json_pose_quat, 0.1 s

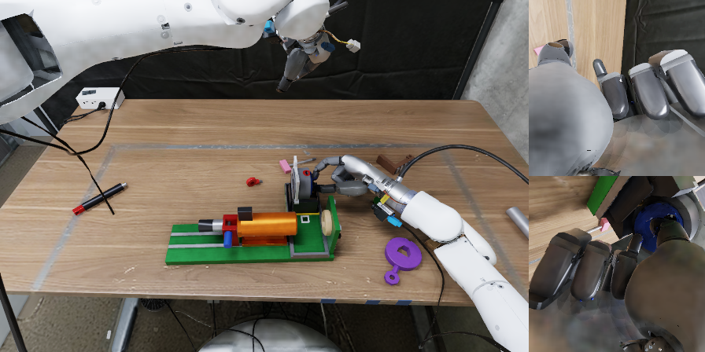R 547 -101 80, -1 84 -54, -100 -1 0, 17, tips -53 -152 225, -52 -176 224, -27 -140 130, -8 -146 121, 9 -152 116. L 640 -20 298, 27 59 -76, 90 -44 -2, 32, tips -61 151 218, -61 192 218, -28 152 127, -8 158 118, 9 162 111. Camera 64 4 642, 67 3 -74, 2 -100 -2
{"right": {"position": [0.547, -0.101, 0.080], "rotation": [0.338, -0.621, 0.618, 0.343], "gripper": 0.017, "thumb": [-0.053, -0.152, 0.225], "index": [-0.052, -0.176, 0.224], "middle": [-0.027, -0.140, 0.130], "ring": [-0.008, -0.146, 0.121], "little": [0.009, -0.152, 0.116]}, "left": {"position": [0.640, -0.020, 0.298], "rotation": [0.194, -0.797, -0.493, -0.290], "gripper": 0.032, "thumb": [-0.061, 0.151, 0.218], "index": [-0.061, 0.192, 0.218], "middle": [-0.028, 0.152, 0.127], "ring": [-0.008, 0.158, 0.118], "little": [0.009, 0.162, 0.111]}}

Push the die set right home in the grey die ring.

{"right": {"position": [0.545, -0.091, 0.080], "rotation": [0.340, -0.621, 0.616, 0.345]}, "left": {"rotation": [0.193, -0.797, -0.493, -0.290], "gripper": 0.034, "index": [-0.060, 0.192, 0.218], "ring": [-0.009, 0.158, 0.118]}}
